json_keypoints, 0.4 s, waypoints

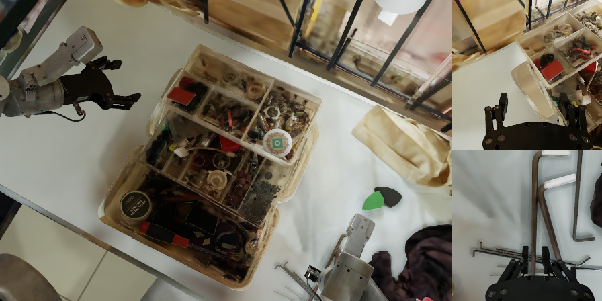R 317 -86 35, 7 0 -100, 11 -99 0, 18. L 363 437 277, 74 -30 -60, -38 -92 -1, 69. Camera 157 48 1135, 24 17 -96, 60 -80 0
{"right": {"points": [309.0, -86.7, 154.8, 315.2, -67.5, 35.0, 319.3, -105.1, 35.1]}, "left": {"points": [274.0, 472.9, 349.5, 345.4, 395.4, 276.8, 379.7, 477.9, 277.4]}}

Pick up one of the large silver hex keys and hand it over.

{"right": {"points": [310.8, -85.4, 127.9, 316.9, -66.5, 8.1, 321.1, -103.5, 8.2]}}
